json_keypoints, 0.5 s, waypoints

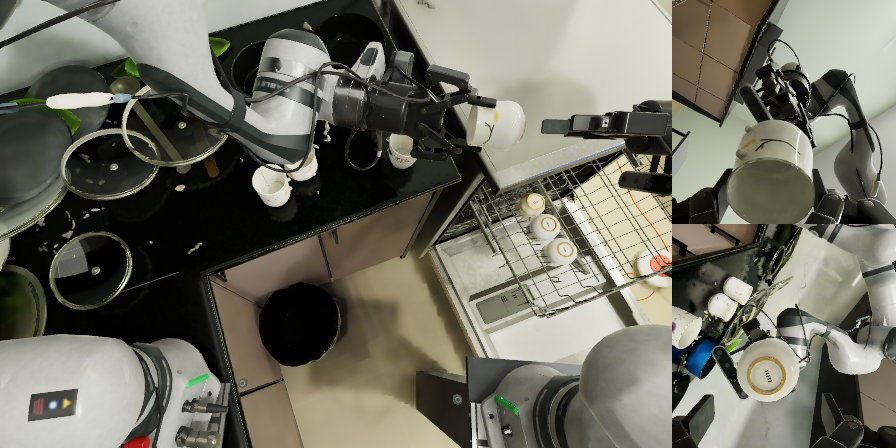R 401 -276 234, 2 100 -4, -50 4 86, 89. L 399 -179 227, -26 -96 11, 51 -4 86, 66. Camera 66 -2 718, 32 6 -94, 7 -100 -4
{"right": {"points": [398.0, -395.8, 238.6, 428.2, -278.3, 186.9, 373.3, -273.5, 281.2]}, "left": {"points": [429.9, -63.8, 213.0, 420.6, -180.5, 263.7, 376.8, -177.4, 189.4]}}

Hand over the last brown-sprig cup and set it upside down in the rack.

{"right": {"points": [395.8, -394.1, 238.1, 425.6, -276.8, 186.1, 371.6, -271.7, 280.5]}, "left": {"points": [428.8, -63.6, 214.7, 408.8, -179.7, 247.3, 385.5, -177.7, 207.6]}}
